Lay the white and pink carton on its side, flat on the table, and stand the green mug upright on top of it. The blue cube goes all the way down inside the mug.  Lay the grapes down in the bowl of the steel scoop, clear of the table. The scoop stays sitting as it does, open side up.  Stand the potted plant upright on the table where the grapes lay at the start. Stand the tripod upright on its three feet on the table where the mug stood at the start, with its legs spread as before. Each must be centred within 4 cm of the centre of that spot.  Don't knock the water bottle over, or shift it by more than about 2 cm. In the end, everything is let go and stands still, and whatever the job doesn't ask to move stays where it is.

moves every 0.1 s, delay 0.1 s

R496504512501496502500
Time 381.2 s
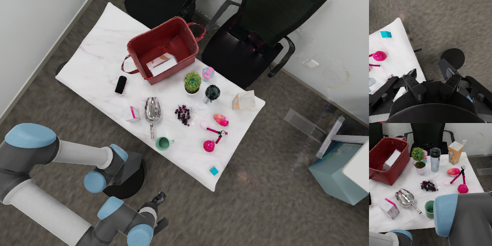C588 R463718164498600504420500440085

R492508524502493505500
R488512539502489507500
R486514544502488508500
R482518555503484511500
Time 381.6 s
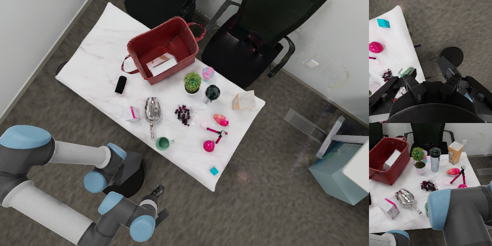C588 R460720174492600505426497433085

R478521562504482513500
R476523569505480514500
R476524569505480513500
R476524569505480514500
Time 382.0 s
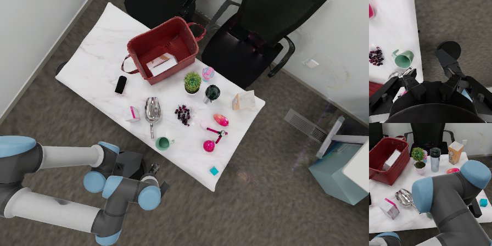C588 R453727196476597506444491417085

R476524569504480514500
R476523569504480514500
R477523569504480514500
R477522569504480514500
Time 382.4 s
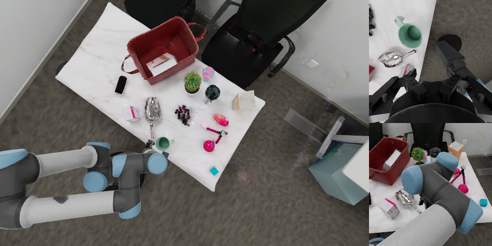C588 R445735222459591503469489406085

R477522569504480514500
R477521568504480513500
R477522568504480513500
R477521566504481513500
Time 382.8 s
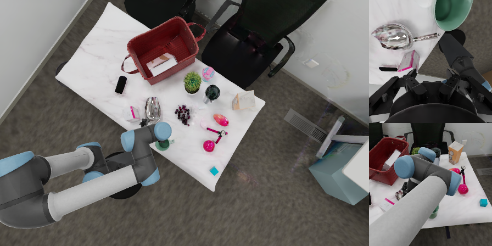C588 R437743247444583495496491400085

R478521564504481513500
R482517551503485511500
R486514540503488508500
R489510531502491506500
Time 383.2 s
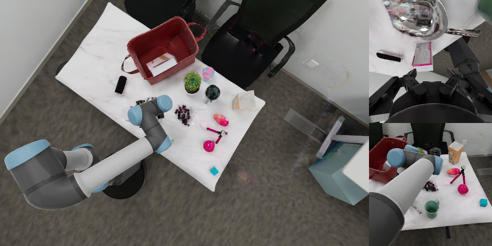C588 R430750269435575485519497402085

R489510529502491506500
R493506517500494504500
R496503507500497502500
hold
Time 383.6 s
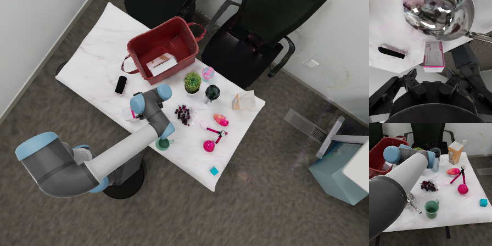C588 R427752278433571481528500404085

R498501500
R499501499
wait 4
R496507495
R494512491500499501500
R486520489
R481524489
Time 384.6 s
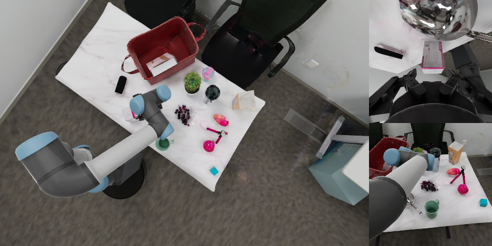C588 R425755276432571480529500404085

R479524491
R481520493
R486514496
R488511497
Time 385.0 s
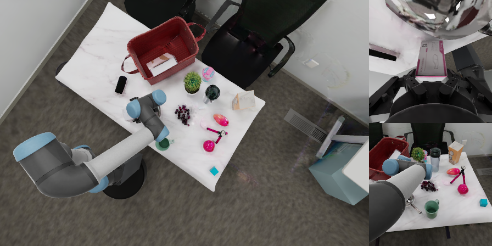C588 R418764272432570479529500404085

R494504499
R497500500
R500498501500499499460
R500497501500499499460
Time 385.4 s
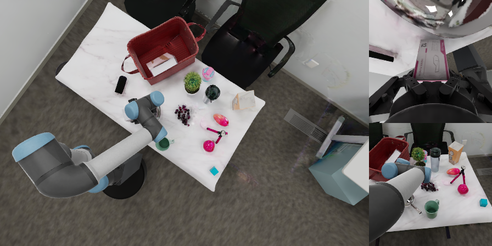C588 R416766272432570479529500404084

R501497501500500499460
R501498500500500500460
R501499500500500500460
R500499500500500500460
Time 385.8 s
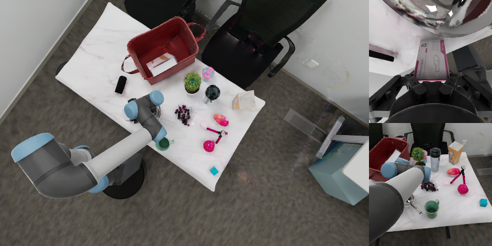C588 R416766272432571479530500404069

R500500500500500500460
hold
hold
R499493500501500497490
R498487500502500494490
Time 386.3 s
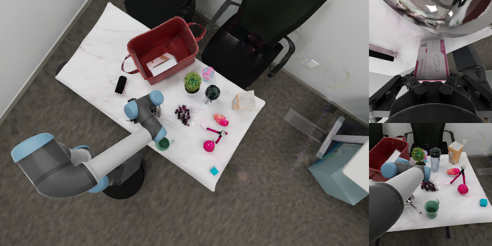C588 R416765272433571479530500405069

R494486501505500483490
R491491501508500474490
R488497501511500465490
R487500501512500462490
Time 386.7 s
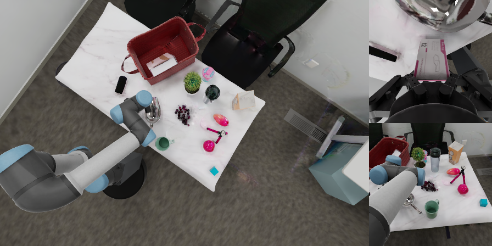C588 R414761272451586485530500404069

R487506501512500461490
R488509502512500461490
R490516502512500462490
R490518502512500461490
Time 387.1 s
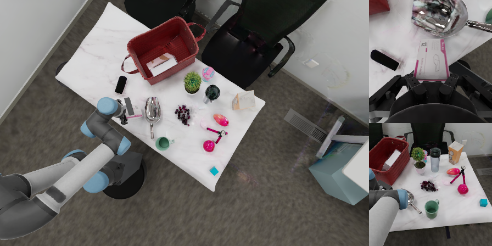C588 R410764273498600500530501405069

R492523502511500462490
R493526502511500462490
R495528502510500467490
R495526501509500470490
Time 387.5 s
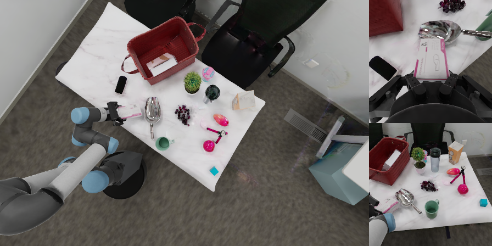C588 R407772274545588515530501405069

R497522501506500479490
R497520500504500485490
R499516500502500493490
R499515499500500497490
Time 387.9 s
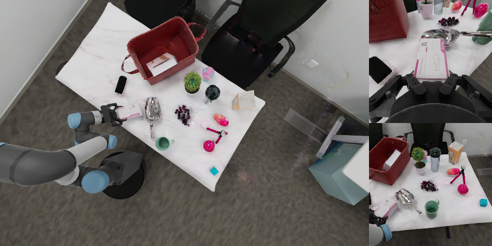C588 R406779275566572521530501405068

R500508499
R499504499
hold
hold
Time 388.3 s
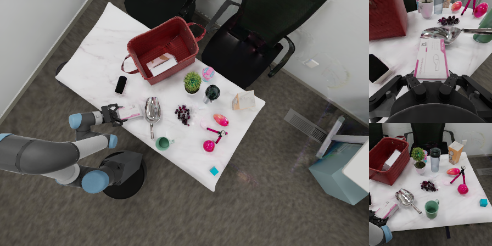C588 R406782275567571521530500405068

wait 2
R500500500500500500517
R500500500500500500517
R500500500500500500517
R500500500500500500512
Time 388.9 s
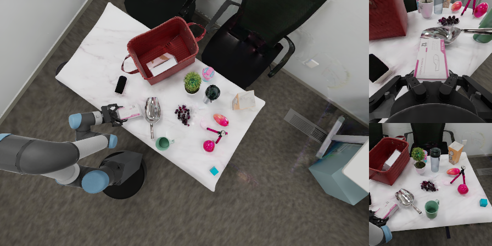C588 R406782275567571521530500405079

hold
hold
R494494498
R489488496
R482472493500500501500
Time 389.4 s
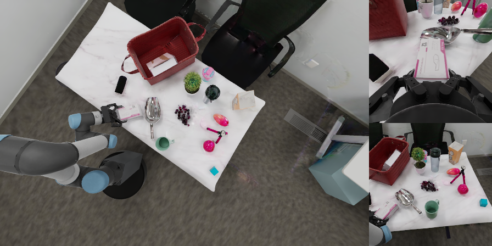C588 R405781275567571521530500405085

R480461490500500502500
R509458491499502508490
R542466494497503512490
R567476497496504515486
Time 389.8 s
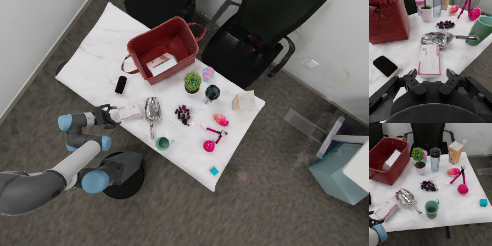C588 R404769271563575519529500404079

R569481498496503515495
R571488498497503515492
R571491498497503515500
R571496498497503514493
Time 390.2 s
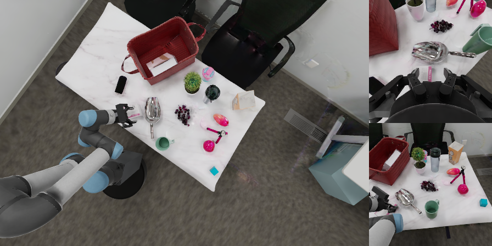C588 R429763271548587513525500403068

R572497498497503515500
R572500498498503515495
R572501498498504515500
R571502498497504515495
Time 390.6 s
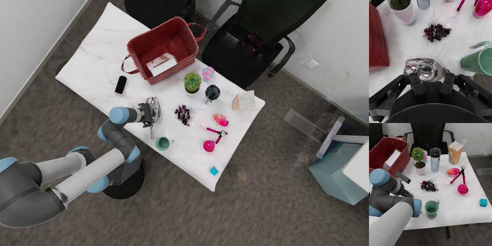C588 R455762270531595508521501402062

R572502498497503515500
R569502497497503515495
R567502497498503514500
R556502497498503512500
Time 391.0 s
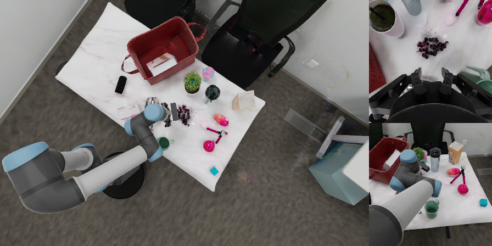C588 R481763270513599503517501401057

R547502498498502510500
R533501498499501507500
R526501499499501505500
R513501499
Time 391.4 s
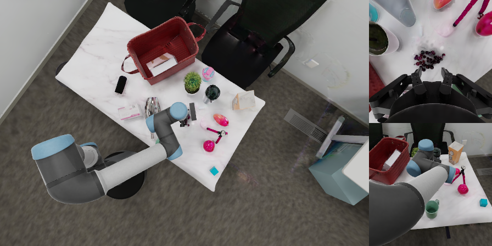C588 R497763270502600501514500401056

R506501499
hold
hold
hold
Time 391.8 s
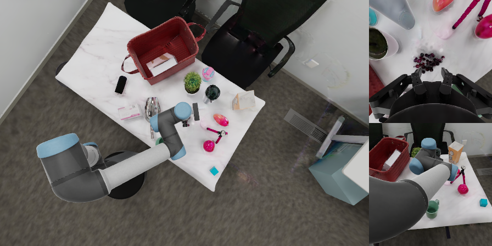C588 R499763269501600500514500401056

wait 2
R499508500
R499515501
R499527501
R499534501
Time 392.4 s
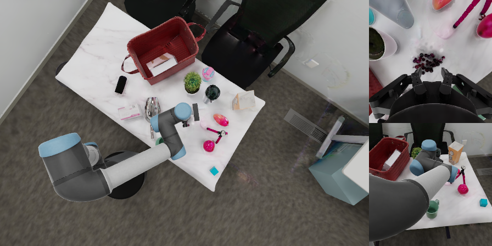C588 R499766269501600500514500401056

R498535500
R498530501
R498522501
R498517501
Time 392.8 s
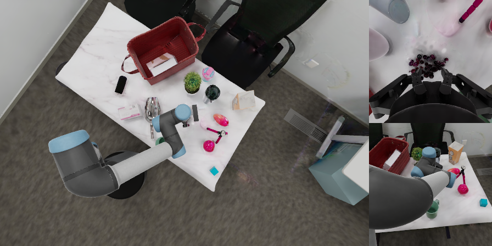C588 R499777269501600500514500401056

R498509500
R499504501
R499501501500500501460
R499500501500500501460
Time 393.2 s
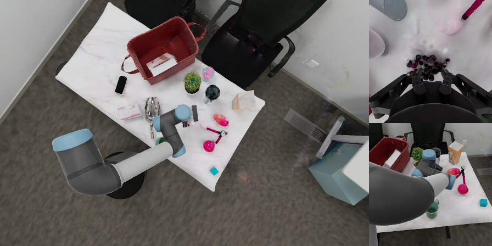C588 R499780269500600500514500401055

R499500501500500500460
R500500500500500500460
R500500500500500500467
R499500500500500500467
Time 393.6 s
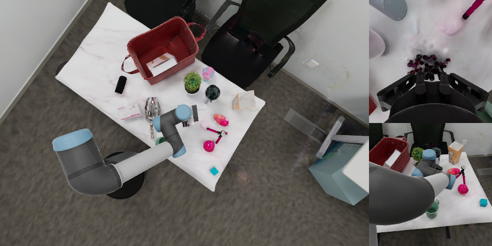C588 R499780269500600500513500401033

R499500500500500500467
hold
R499491500
R499482500
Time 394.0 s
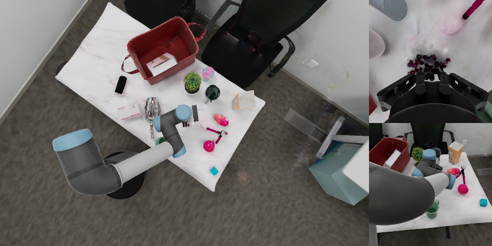C588 R499780269500600500513500401033

R497477501500487500490
R496478502500475499490
R495483503500464499490
R495486503500462499490
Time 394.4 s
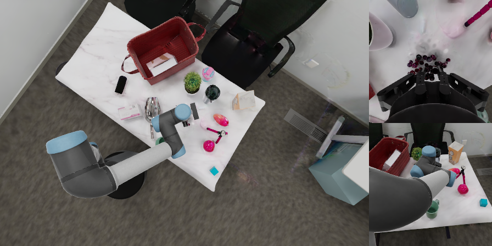C588 R498774269499600500533500405033

R494490503500459500490
R494490503501459499490
R493491503501459499490
R493491503501460499490
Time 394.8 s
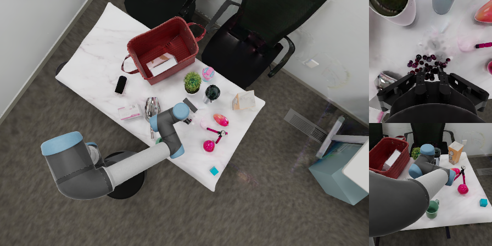C588 R496771270499600500575501433033

R493492503500460500490
R493492503500460500490
R492492503500459499490
R492491504500459499490
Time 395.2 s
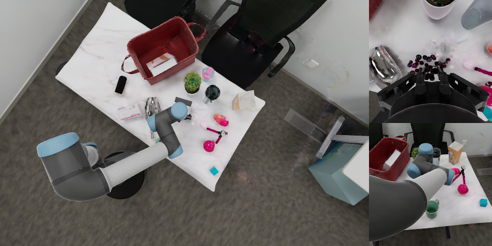C588 R493769271499600500598501479033

R491491504500459499490
R490491504500460500490
R488491504500460499490
R485492505500460500490
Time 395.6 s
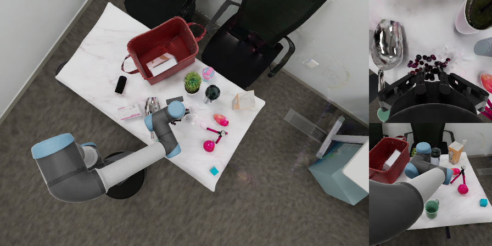C588 R490767271499600500595501530033

R481492506500459500490
R478491507500459500490
R469491509501459499490
R462491511501460499490
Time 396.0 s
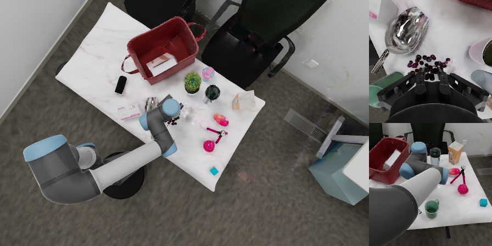C588 R483764273499600499568501573033

R448491515500466500490
R438491518500473500490
R439493517500485500490
R448495515501494499490
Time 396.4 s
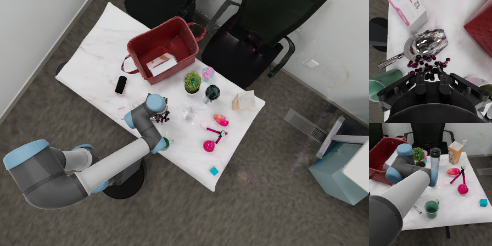C588 R465762278499600499534501594033

R464496511
R473497508
R486497504
R493498502
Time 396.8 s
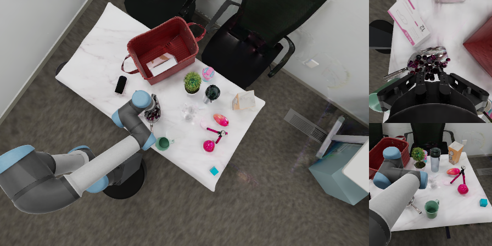C588 R452761282500600500531500595033

R498498500
R499499500
R499498501
R499499501
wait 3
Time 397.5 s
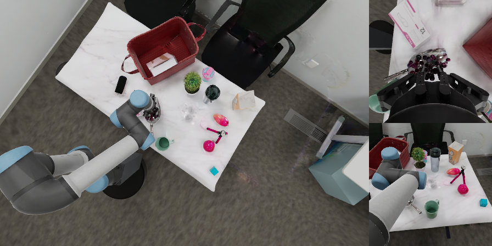C588 R451761282500600500531500595033

hold
R499506501
R499513502500499500490
R499523502
R499529501
R499528499
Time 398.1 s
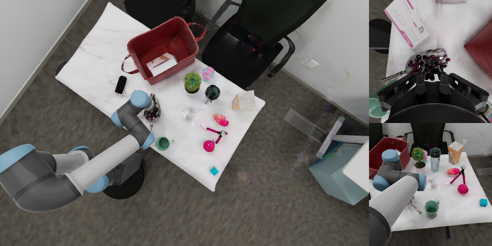C588 R451765283500600501530499595033

R499523499
R499516499
R499514499
R499509499
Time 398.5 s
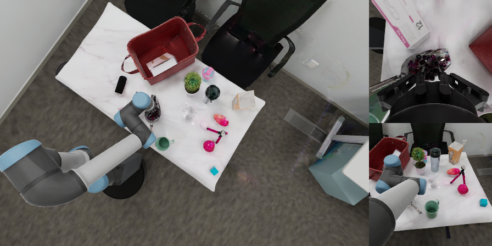C588 R451772283500600501530499595033

R499506499
R499503499
R499503499
R500502500
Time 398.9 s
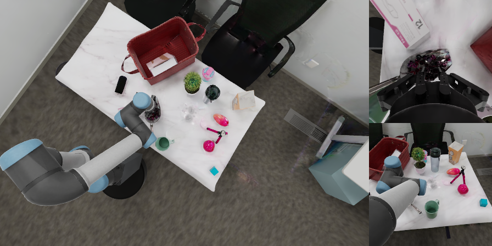C588 R450774283500600500530500595033

hold
hold
hold
hold
R500500500500500500515
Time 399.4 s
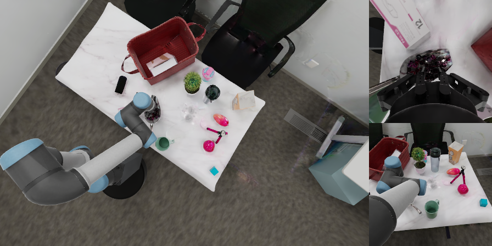C588 R450774283500600500530500595033

R500500500500500500515
R500500500500500500515
R500500500500500500510
hold
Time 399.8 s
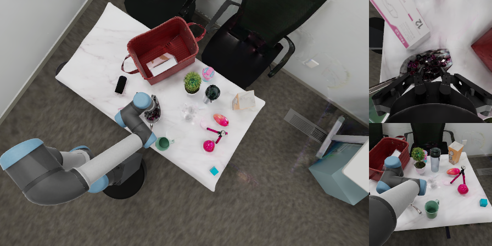C588 R450774283500600500530500595047

hold
hold
hold
hold
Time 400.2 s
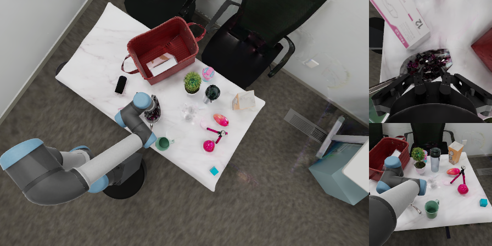C588 R450774283500600500530500595048

hold
hold
R500490500
R500481500
R511469492500501500500
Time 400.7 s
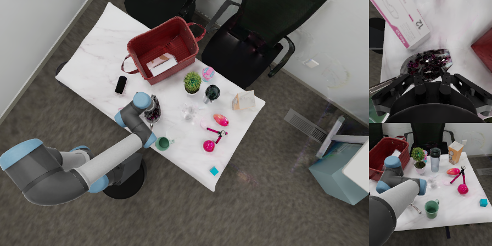C588 R450773282500600500530500595048

R522465485500503500500
R541473470500506499500
R552485461500508499500
R560494454500508499505
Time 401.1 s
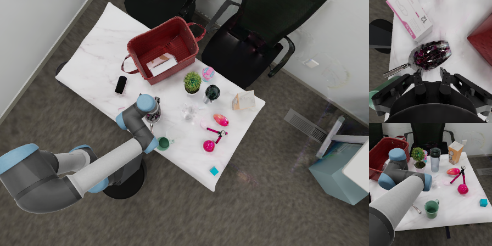C588 R459763275499600499535501594048

R560494454501508500505
R560495454500508500506
R560496454500509500500
R559497453500509499500
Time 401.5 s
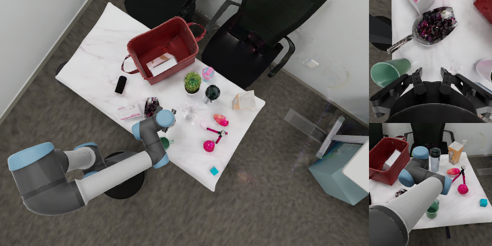C588 R481761259499600500544501590054

R558498451500509499500
R556498449500509500500
R555499447500509500500
R552501445500509500500
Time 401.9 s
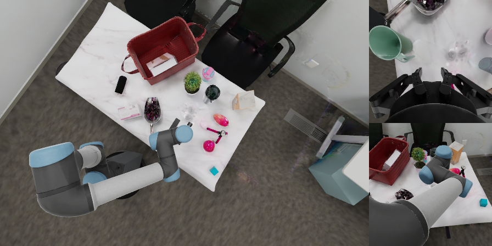C588 R502761241500600500554501584054

R551502443500509500500
R548503442500509500500
R547504440500508500500
R545505439500508500500
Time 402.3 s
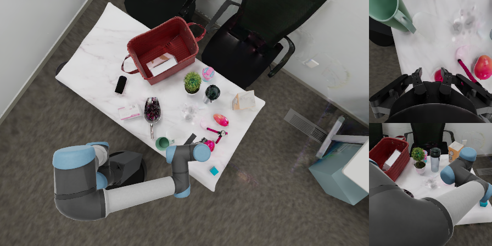C588 R520762221500600500564501577054

R545505438500508500500
R543505440500509500500
R541505442500509500500
R536504450500507500500
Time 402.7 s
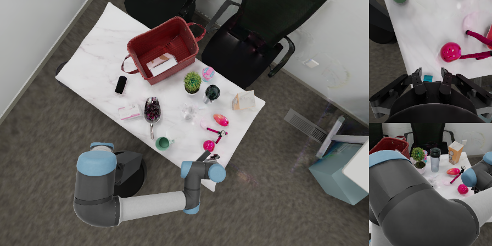C588 R537764199499600500571501570054

R531503456500506500500
R522502469500504500500
R516502477500503500500
R507501488
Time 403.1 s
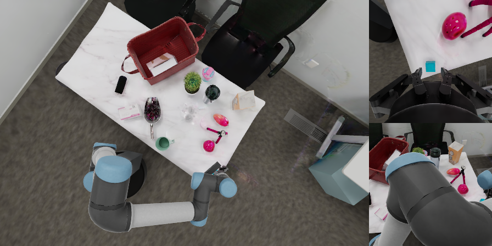C588 R547765185499600500576501565054

R503501494
R500500498
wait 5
R499509499
R498518499
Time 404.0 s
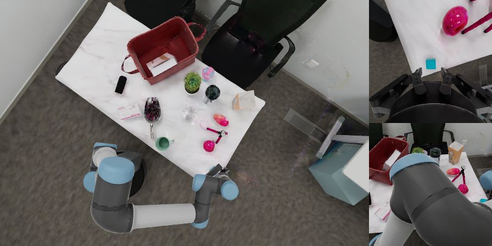C588 R548765183499600500577501564054

R498529499
R499533500
R499529500
R499522500
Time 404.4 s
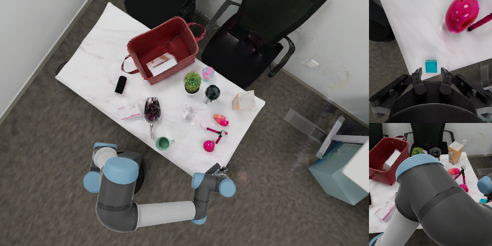C588 R548775183500600500577500564054

R499511500500501500491
R499506500500501500491
R499502500500500500492
hold
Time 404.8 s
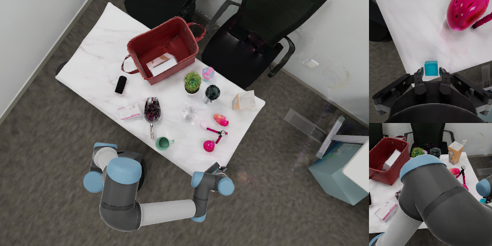C588 R548778183500600500577500564046

hold
hold
hold
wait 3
R500500500500500500488
